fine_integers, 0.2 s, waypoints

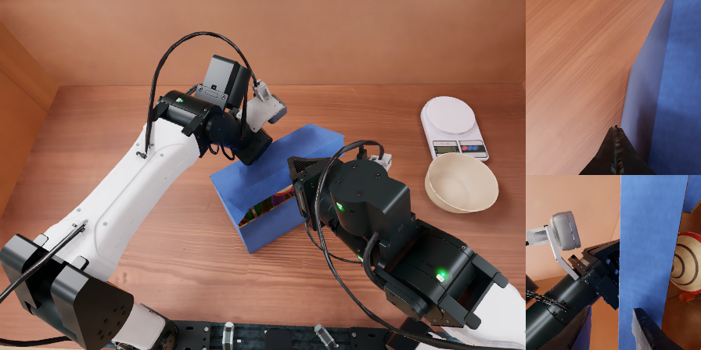R 268 -21 332, 75 49 -45, -39 -23 -89, 29. L 380 45 237, 37 -39 -85, -74 -67 -1, 0. Camera 49 6 752, 44 5 -90, 3 -100 -4
26754,-2100,33173,-18308,10129,-6047,2927,38038,4461,23722,25846,-11536,7526,0

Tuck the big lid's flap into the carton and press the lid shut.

26427,-2041,29656,-18980,10344,-5817,2992,36893,3667,23532,25753,-11549,7269,0
